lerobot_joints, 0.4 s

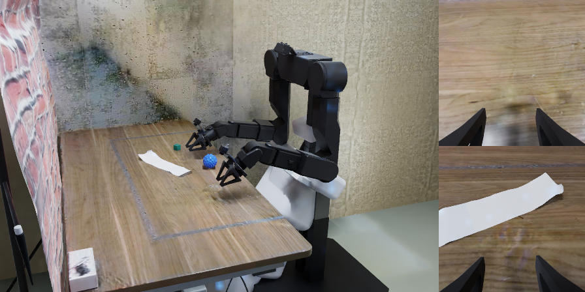R joints 4 6 -1 -104 -6 1 36, 438 -231 60, 90 1 -44, 1 -100 0, 48. L joints 3 -6 0 107 8 -2 -61, 446 210 77, 76 -7 -65, -8 -100 1, 48. Camera 997 1682 791, -33 -88 -34, -94 35 0
{"right_j1.pos": 4.1, "right_j2.pos": 5.6, "right_j3.pos": -0.9, "right_j4.pos": -104.5, "right_j5.pos": -5.7, "right_j6.pos": 0.6, "right_j7.pos": 36.5, "right_grip.pos": 48, "left_j1.pos": 3.0, "left_j2.pos": -5.6, "left_j3.pos": 0.0, "left_j4.pos": 107.1, "left_j5.pos": 7.6, "left_j6.pos": -2.2, "left_j7.pos": -60.6, "left_grip.pos": 48}

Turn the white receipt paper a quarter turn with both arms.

{"right_j1.pos": -2.4, "right_j2.pos": 6.3, "right_j3.pos": -1.5, "right_j4.pos": -102.2, "right_j5.pos": -6.5, "right_j6.pos": 0.7, "right_j7.pos": 44.3, "right_grip.pos": 0, "left_j1.pos": 10.4, "left_j2.pos": -7.4, "left_j3.pos": -6.1, "left_j4.pos": 102.6, "left_j5.pos": 13.4, "left_j6.pos": -10.8, "left_j7.pos": -66.4, "left_grip.pos": 0}
